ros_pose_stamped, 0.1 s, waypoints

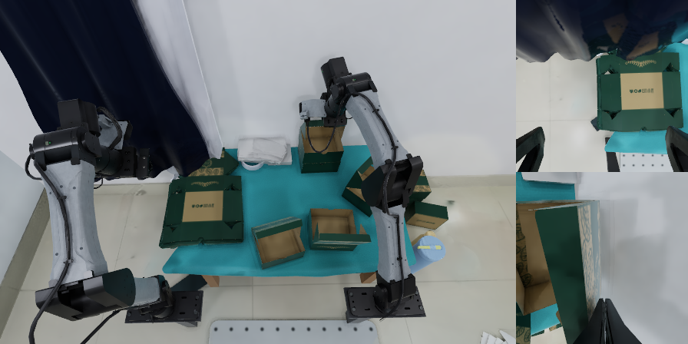R 521 -193 219, 46 -2 -89, 89 3 46, 2. L 276 356 318, 45 -2 -89, 0 -100 2, 98. Camera -131 30 903, 55 1 -84, -2 -100 -2
right_pose: {position: {x: 0.5211, y: -0.1934, z: 0.2187}, orientation: {x: 0.680, y: 0.694, z: 0.158, w: 0.176}}
right_gripper: {position: 0.0021}
left_pose: {position: {x: 0.2761, y: 0.3556, z: 0.3180}, orientation: {x: 0.973, y: 0.001, z: 0.232, w: 0.009}}
left_gripper: {position: 0.0982}

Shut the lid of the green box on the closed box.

right_pose: {position: {x: 0.4912, y: -0.1884, z: 0.1907}, orientation: {x: 0.691, y: 0.705, z: 0.112, w: 0.112}}
right_gripper: {position: 0.0024}
left_pose: {position: {x: 0.2762, y: 0.3556, z: 0.3182}, orientation: {x: 0.973, y: 0.001, z: 0.232, w: 0.009}}
